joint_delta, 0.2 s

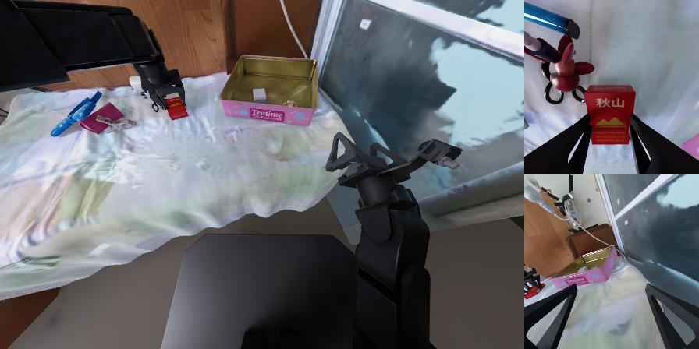R joints 18 -1 10 -143 -9 -15 31, 432 -175 92, 100 2 3, 3 -95 -32, 99. L joints 92 -40 -104 74 113 55 -65, 661 317 18, 6 2 -100, 40 -91 0, 49. Torso joints 289. Base. Camera 216 24 326, 51 1 -86, 1 -100 0

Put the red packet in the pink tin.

L510501494500500507482497 B500500500
